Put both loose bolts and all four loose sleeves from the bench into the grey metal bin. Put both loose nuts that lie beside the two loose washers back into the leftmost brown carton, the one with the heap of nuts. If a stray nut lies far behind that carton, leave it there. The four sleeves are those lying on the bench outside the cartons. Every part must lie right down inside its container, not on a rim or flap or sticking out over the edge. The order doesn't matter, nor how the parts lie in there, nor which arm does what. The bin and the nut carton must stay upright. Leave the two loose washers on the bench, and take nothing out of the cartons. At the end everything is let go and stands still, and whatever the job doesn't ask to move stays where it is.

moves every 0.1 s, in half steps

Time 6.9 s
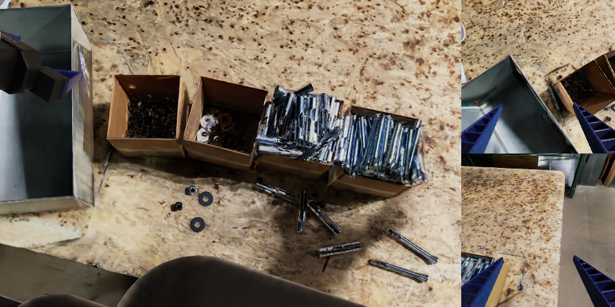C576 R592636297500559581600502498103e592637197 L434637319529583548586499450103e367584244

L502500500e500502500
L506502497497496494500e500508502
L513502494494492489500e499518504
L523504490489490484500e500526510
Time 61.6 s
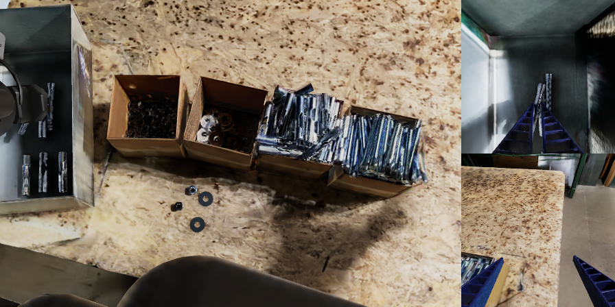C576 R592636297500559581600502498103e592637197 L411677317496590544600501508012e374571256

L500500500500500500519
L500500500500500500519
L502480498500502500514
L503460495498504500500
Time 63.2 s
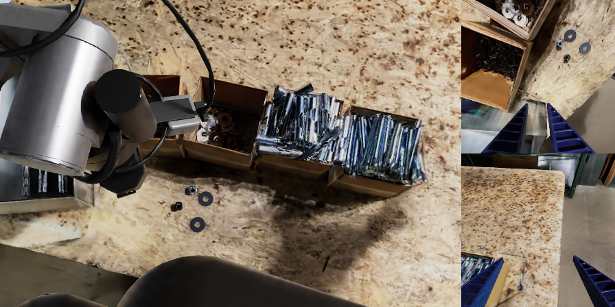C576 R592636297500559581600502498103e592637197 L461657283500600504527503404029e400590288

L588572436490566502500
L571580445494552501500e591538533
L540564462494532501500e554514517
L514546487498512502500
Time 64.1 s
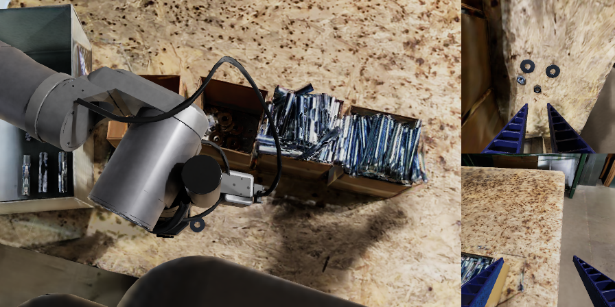C576 R592636297500559581600502498103e592637197 L474673274500600499495500400029e416600295

L494538499500494502500
L495548497
L495550497500496500500
L495538497e500508500
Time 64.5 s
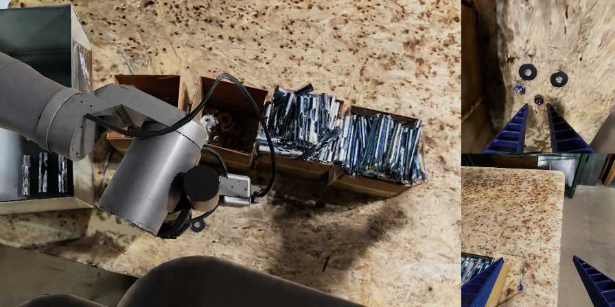C576 R592636297500559581600502498103e592637197 L474682274501600500498500400029e416604294

L497524496e504498501
L499510504500500502471
L498504502500500502471
L500500500500500500485
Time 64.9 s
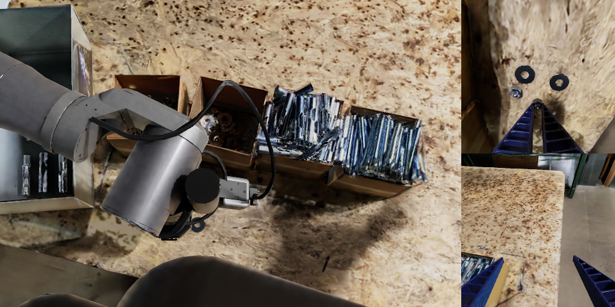C576 R592636297500559581600502498103e592637197 L473684274500600500499500400012e416604294

L500500500500500500488
L500500500500500500488
L500500500500500500488
L498478502
L497456505
L496416525
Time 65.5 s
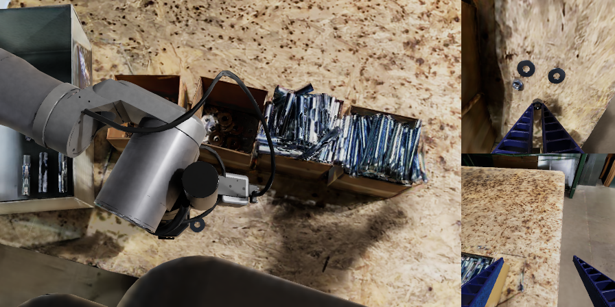C576 R592636297500559581600502498103e592637197 L472678274499600499499499400012e415600294

L491390540
L488384567
L482388580
L482422591e471442483
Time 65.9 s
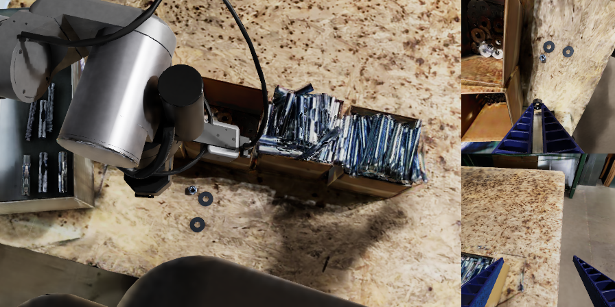C576 R592636297500559581600502498103e592637197 L469656287500600499497499400012e408587293

L480454595e477460486
L475502586
L475538576
L475580553
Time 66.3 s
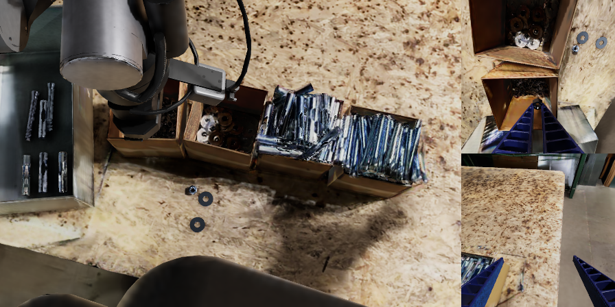C576 R592636297500559581600502498103e592637197 L465658304501600501498501400012e405585291

L479602540
L485588517
L492562503
L498540500
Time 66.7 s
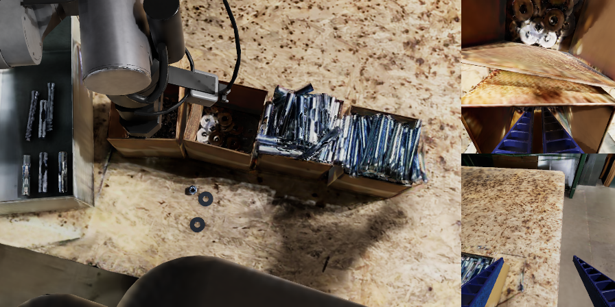C576 R592636297500559581600502498103e592637197 L462673308500600500499500400012e404592291

L498528498
L498514500
L500504500
hold
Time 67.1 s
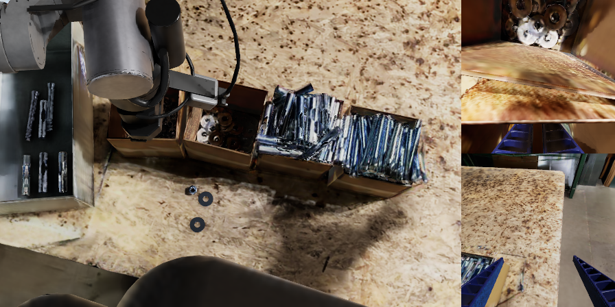C576 R592636297500559581600502498103e592637197 L462676308500600500499500400012e404593291

hold
L500500500500502500514
L500500500500502500510
L500480500500496502507
L502458498500492502500
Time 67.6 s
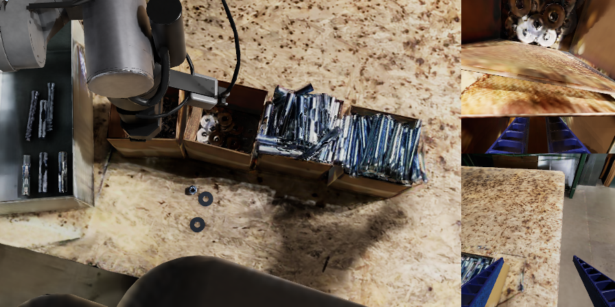C576 R592636297500559581600502498103e592637197 L462673308499600500500500400022e404592291

L510442498504484499500
L509438494506474499500
L514438487506464499500
L517440483508456501500
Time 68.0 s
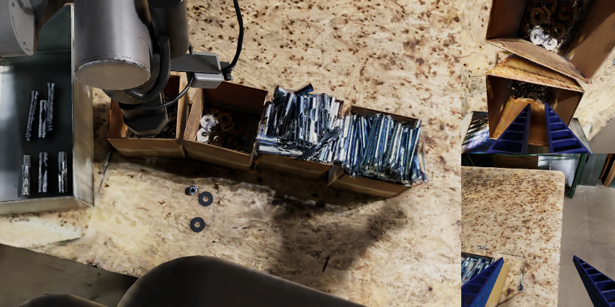C576 R592636297500559581600502498103e592637197 L464661306499600503525503403022e405587291

L520450478510452500509
L523458471510452498509
L520472466509454496505
L520482464509454496500
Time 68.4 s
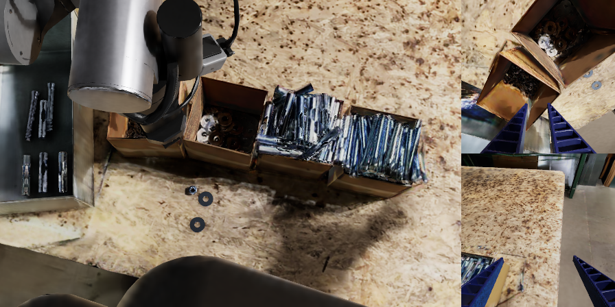C576 R592636297500559581600502498103e592637197 L468654300498600510560509420030e408583292

L519492460508456497500e521472502
L519498460509458496500e523472502
L515506461509458496500
L517514460509460496500
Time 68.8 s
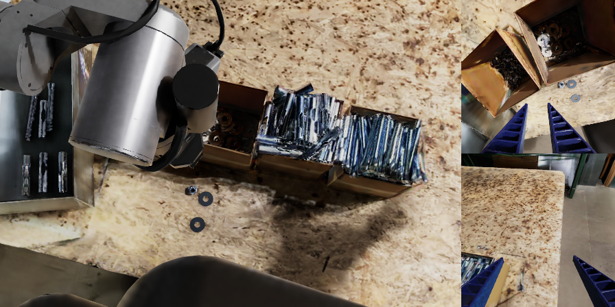C576 R592636297500559581600502498103e592637197 L472654291497599515584511447030e413579293

L517520460509460494500
L517524460509460492500
L516532463509460492500
L516538465509462492500
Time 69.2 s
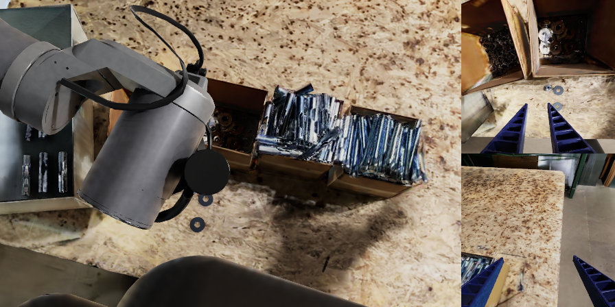C576 R592636297500559581600502498103e592637197 L476660284497598521597508478030e420581295

L514542465509464492500e542508509
L512546465506466491500e542512509
L508540476507476493500
L503536483505482495500
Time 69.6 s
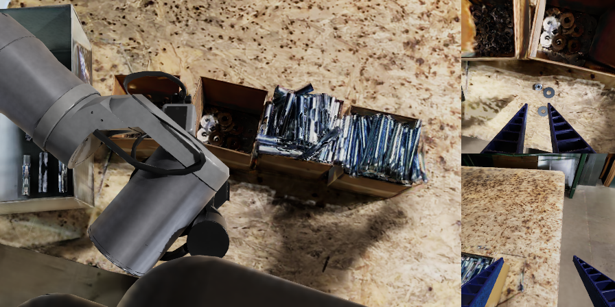C576 R592636297500559581600502498103e592637197 L479668279498596526600501502030e427585297

L500534490502488498500
L499532494500494498500
L500520498
L498508498
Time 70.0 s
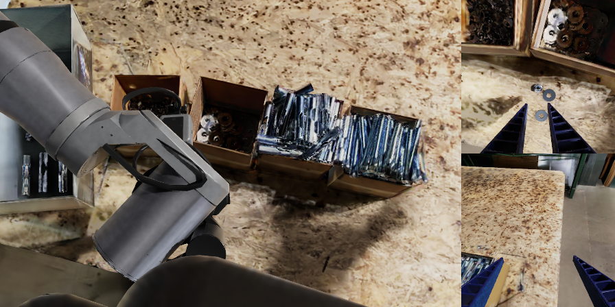C576 R592636297500559581600502498103e592637197 L479673278498596527600500506030e429588297

hold
hold
L501518504500490502500
L501534508500480502500
L498542511500482502500
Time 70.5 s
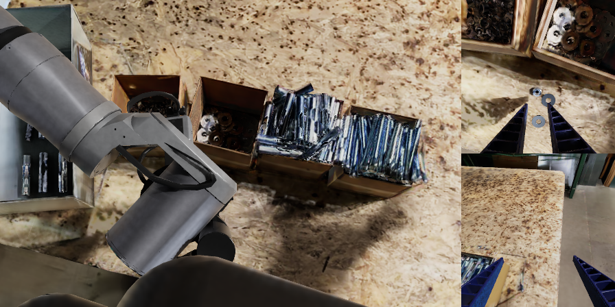C576 R592636297500559581600502498103e592637197 L480677279496596527599500515030e430591297

L496546513500488502500
L497536507
L496524503
L498512502500500500470
